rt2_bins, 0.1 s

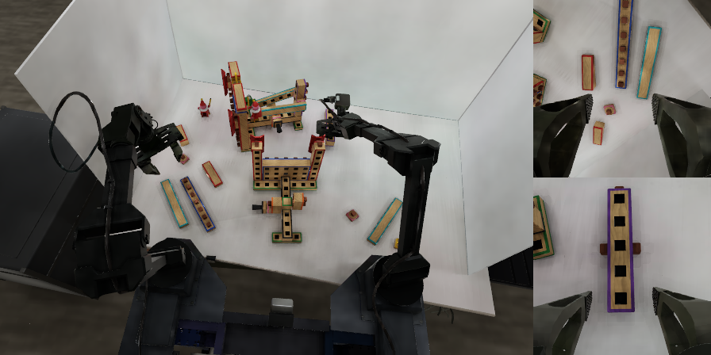R 540 -167 72, 49 1 -87, -1 -100 -2, 61. L 237 323 275, 7 -11 -99, -61 78 -13, 55. Camera -197 31 996, 50 3 -87, 7 -100 1

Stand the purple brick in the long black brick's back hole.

0 128 128 128 128 127 128 22 128 130 127 130 128 125 47
